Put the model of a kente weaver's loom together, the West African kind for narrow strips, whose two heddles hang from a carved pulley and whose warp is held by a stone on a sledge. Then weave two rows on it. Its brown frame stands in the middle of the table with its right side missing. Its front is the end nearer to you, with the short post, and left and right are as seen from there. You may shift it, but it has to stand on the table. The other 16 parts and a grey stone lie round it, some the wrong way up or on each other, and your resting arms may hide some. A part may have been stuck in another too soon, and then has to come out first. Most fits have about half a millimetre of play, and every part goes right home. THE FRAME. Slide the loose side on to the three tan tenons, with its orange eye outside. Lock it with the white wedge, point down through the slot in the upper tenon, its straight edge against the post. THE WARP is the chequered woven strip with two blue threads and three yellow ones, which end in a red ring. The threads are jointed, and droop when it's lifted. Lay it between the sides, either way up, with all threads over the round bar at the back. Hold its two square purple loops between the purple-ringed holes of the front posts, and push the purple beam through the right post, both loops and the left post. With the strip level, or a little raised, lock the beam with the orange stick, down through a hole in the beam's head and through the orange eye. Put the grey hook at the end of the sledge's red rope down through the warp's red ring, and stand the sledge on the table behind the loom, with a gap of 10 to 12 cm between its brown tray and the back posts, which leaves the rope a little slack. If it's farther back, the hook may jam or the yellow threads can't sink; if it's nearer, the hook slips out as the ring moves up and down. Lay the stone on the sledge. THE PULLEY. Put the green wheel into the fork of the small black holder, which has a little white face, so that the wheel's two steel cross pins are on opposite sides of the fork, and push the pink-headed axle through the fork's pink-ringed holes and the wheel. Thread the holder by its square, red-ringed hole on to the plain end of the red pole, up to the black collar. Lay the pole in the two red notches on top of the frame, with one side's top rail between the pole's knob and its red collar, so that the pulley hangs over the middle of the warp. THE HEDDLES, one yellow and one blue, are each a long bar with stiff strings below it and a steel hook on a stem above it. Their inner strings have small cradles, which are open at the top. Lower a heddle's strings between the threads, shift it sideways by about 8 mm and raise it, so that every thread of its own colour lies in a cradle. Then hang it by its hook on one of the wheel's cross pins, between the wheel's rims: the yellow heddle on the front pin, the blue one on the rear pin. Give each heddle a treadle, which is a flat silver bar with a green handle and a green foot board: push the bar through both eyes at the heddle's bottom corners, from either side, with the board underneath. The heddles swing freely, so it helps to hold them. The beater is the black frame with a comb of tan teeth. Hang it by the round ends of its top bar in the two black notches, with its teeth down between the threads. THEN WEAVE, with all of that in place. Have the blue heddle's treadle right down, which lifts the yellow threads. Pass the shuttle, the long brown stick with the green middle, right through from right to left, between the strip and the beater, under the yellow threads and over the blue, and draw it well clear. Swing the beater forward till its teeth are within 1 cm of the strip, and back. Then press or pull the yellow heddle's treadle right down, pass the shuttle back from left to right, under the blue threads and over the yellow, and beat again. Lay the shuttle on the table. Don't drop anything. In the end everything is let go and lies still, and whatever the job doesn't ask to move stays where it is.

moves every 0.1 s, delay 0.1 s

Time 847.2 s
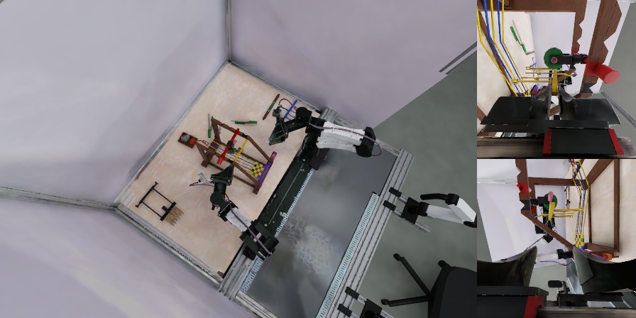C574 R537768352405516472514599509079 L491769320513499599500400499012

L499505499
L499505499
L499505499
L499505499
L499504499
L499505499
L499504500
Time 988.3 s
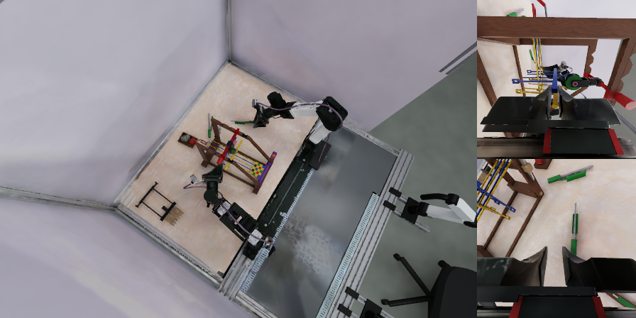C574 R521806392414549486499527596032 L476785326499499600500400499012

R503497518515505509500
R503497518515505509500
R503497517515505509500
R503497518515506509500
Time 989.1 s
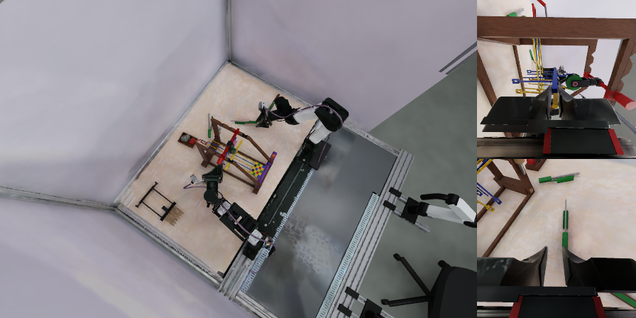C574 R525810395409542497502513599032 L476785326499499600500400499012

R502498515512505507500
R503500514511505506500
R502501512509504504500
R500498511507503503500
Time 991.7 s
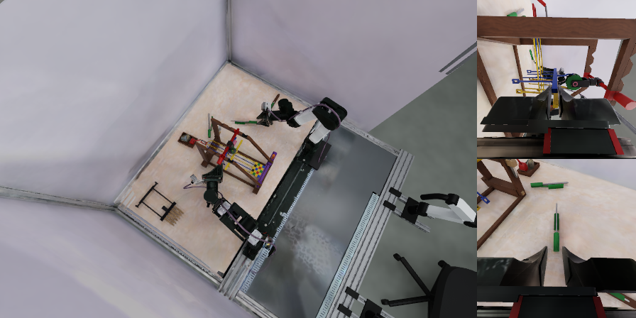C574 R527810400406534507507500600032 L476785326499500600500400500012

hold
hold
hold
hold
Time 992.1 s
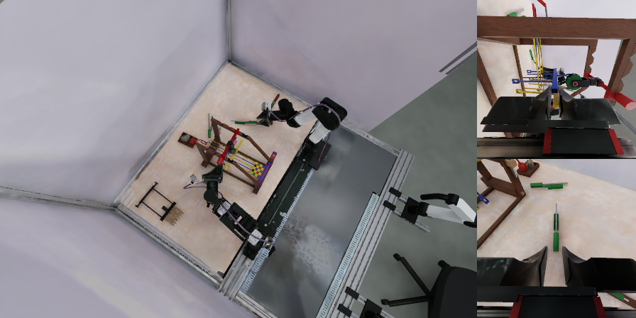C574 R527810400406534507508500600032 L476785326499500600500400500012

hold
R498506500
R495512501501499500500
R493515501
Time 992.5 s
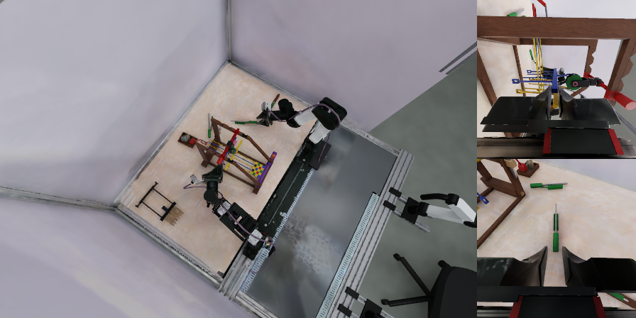C574 R526811400406534507508500600032 L476785326499500600500400500012

R493513502
R492506502503499502500
R492499501503499503500
R492499500503499502500
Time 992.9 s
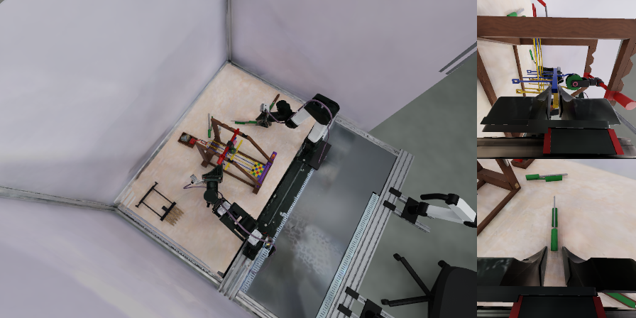C574 R526817401407536508508501600032 L476785326499500600500400500012

R492500500503498502500
R492503499
R492505499
R492501500
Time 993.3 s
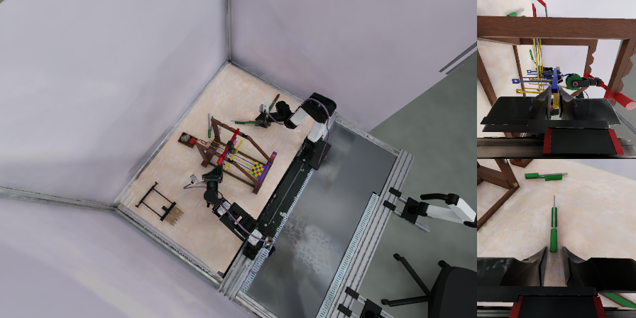C574 R525818401407535508508500600032 L476785326499500600500400500012

R492497500502499502500
R493494501502499502500
R493494500502499502500
R494495500
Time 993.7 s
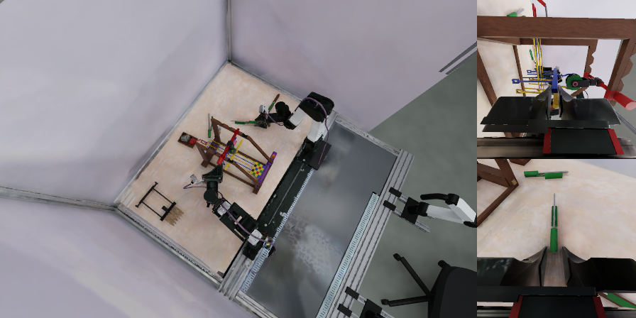C574 R525820401407535508508499600032 L476785326499500600500400500012

R494495500
R494495500
R494496499
R494496499
R494496499
R494496499
R494496499
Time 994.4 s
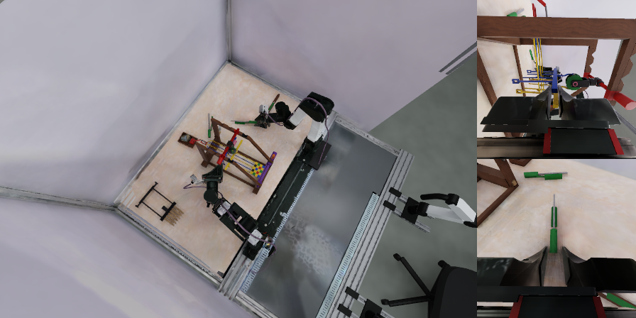C574 R524819401407535508508499600032 L476785326499500600500400500012

R495496500
R495496501
R495496501
R496496501
R496496501
R496496501
R496496501
R495496501
R496496501
R496496501
R496496501
R496496501
R496496501
R496496501
R496496501
R496496501
R496497501
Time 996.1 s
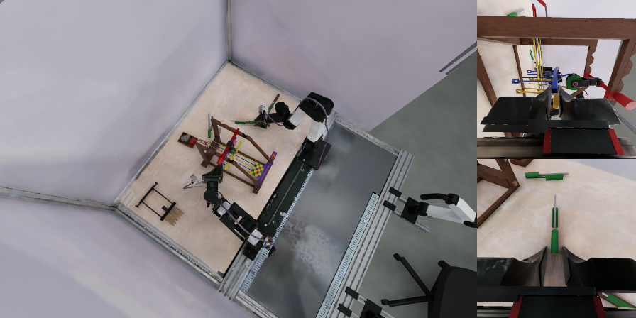C574 R524819401406535508507498600032 L476785326499500600500400500012

R498498500
hold
hold
hold
R500500500500500500468
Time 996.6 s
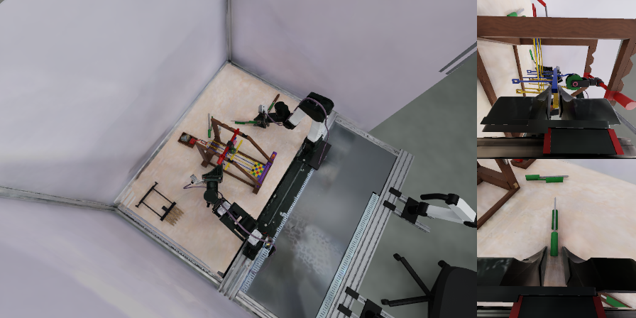C574 R523818401406534507507498600032 L476785326499500600500400500012

R500500500500500500468
R500500500500500500480
R500500500500500500486
R500500500500500500485
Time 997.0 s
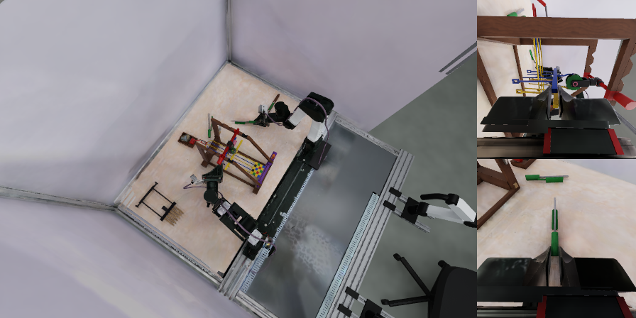C574 R523818401406534507507498600015 L476785326499500600500400500012

R500500500500500500485
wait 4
R500488500500499500490
R500476499500498500490
R499471497500494500490
R497471495500490500490
R498487490498483498490
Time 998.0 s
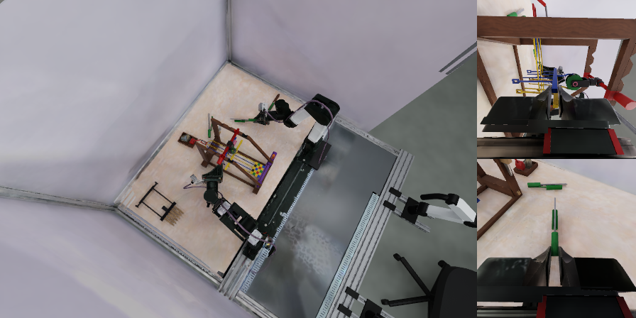C574 R522811402405532507505496600015 L476785326499500600500400500012

R500502485496478496490
R501508482495474496490
R501509482495473496490
R501511480495471496490
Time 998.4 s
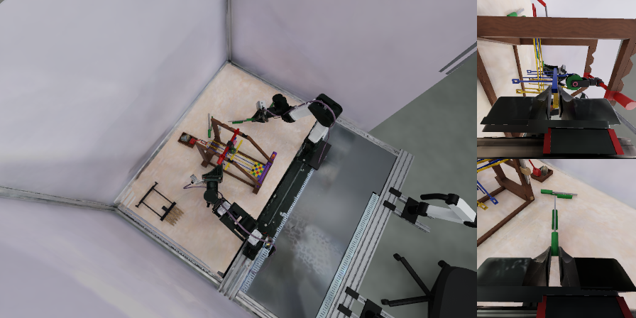C574 R519808400406533489487495599015 L476785326499500600500400500012

R502511478495471497490
R504510477495470497490
R506511476494470497490
R507509476493470497490
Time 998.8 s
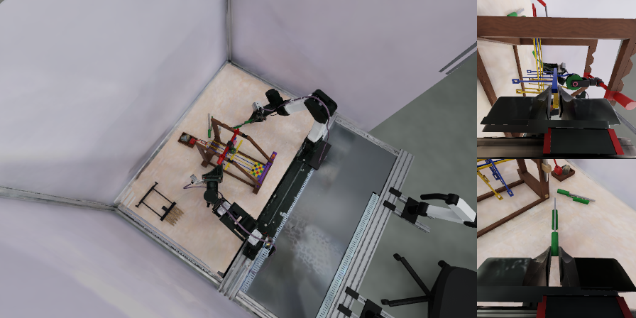C574 R515809397413535466462495592015 L476785326499500600500400500012

R508509475492470497490
R511508473491472496490
R513507471490474496490
R516504471489478497490
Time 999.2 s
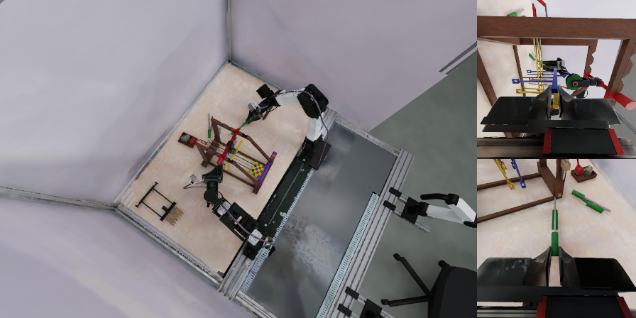C574 R513811397425538446440493580015 L476785326499500600500400500012

R515502469489479497490
R513499468488478497490
R511497470488481497490
R512495474488487497490
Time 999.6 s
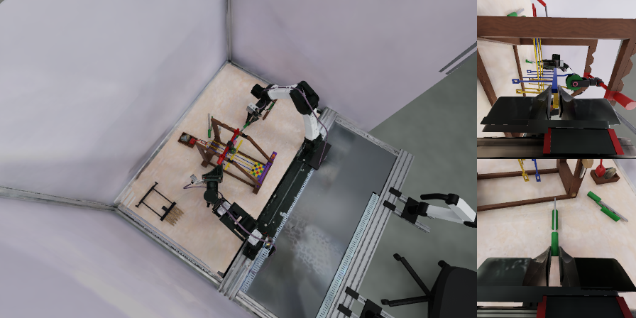C574 R512814394438540432425494566015 L476785326499500600500400500012

R516493476488493497490
R514491481489497497490
R510491486490499497490
R507492488490500497490
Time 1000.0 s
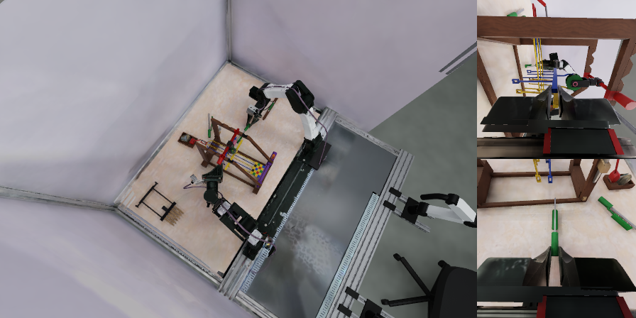C574 R514814391445539426419495559015 L476785326499500600500400500012

R506492489490501497490
R506493489490501497490
R506494489490501497490
R506494489490501497490
R506494489490501497490
R506493489490501497490
R506494489490501497490
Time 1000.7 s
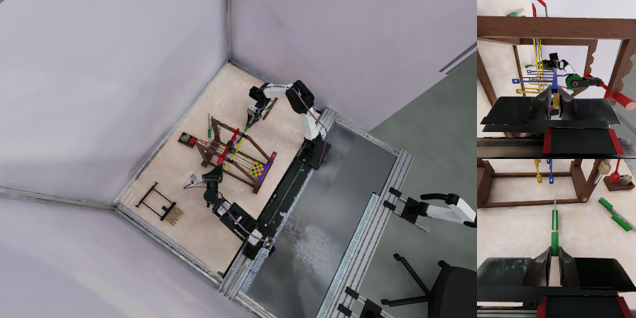C574 R514814391445538426419495558015 L476785326499500600500400500012

R505494490491501497490
R505494491492501498490
R504495491492501498490
R504495492492501498490
R504495491492501498490
R504495491492501498490
R504494492492501498490
R504495492492502498490
R504495492492501498490
R504495492492501498490
R504495492492501498490
R504494492492502498490
R504494492492502498490
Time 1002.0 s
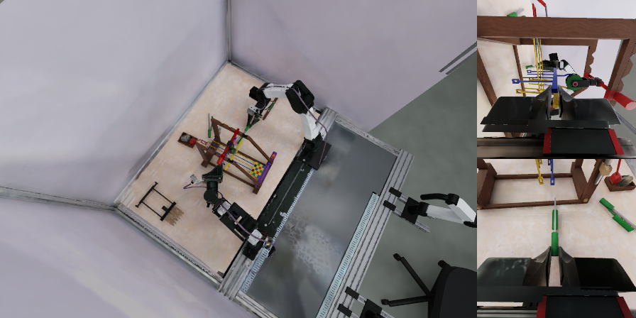C574 R515813390445538425419497558015 L476785326499500600500400500012

R504495492492501498490
R505496493493501497490
R505497493493501497490
R504497494494501498490
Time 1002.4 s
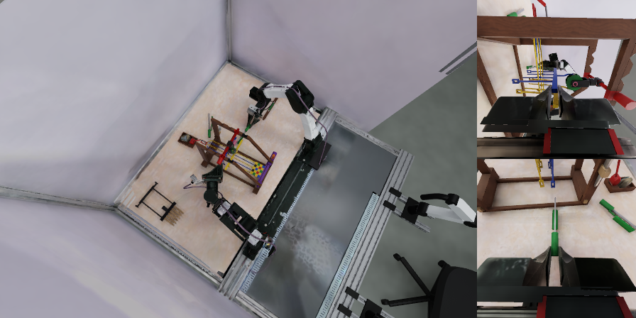C574 R515813390445536425419498558015 L476785326499500600500400500012

R503497495495501498490
R503497495495501498490
R503497495495501498490
R503497495495501498490
R503497495495501498490
R503497495495501498490
R503498496496501498490
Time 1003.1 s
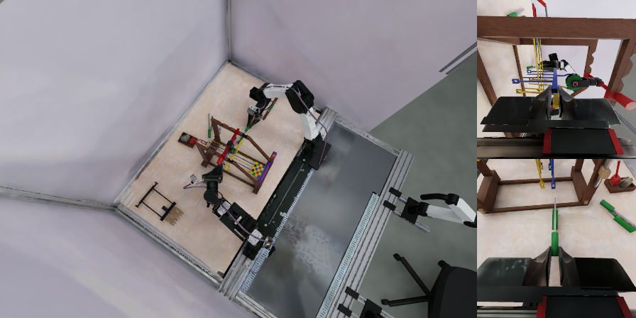C574 R515812389445535424419499559015 L476785326499500600500400500012

R503499497497501499490
R502500498
R502501498
R503501499
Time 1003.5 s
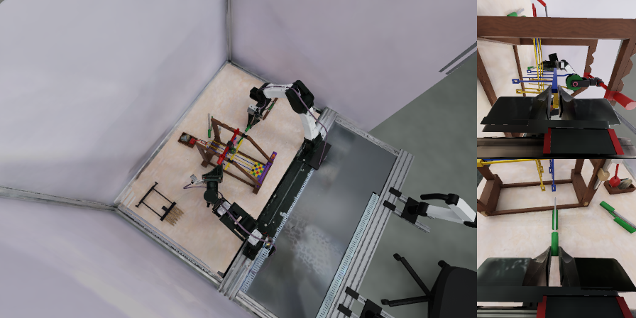C574 R515812389445534424419500559015 L476785326499500600500400500012

R503501499
R503501499
R503501499
R503501499
R503501499
R502502499
R502502499
R502502499
R502502499
R502501500
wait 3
R499500497500499499490
R496500495
R494499493500498499490
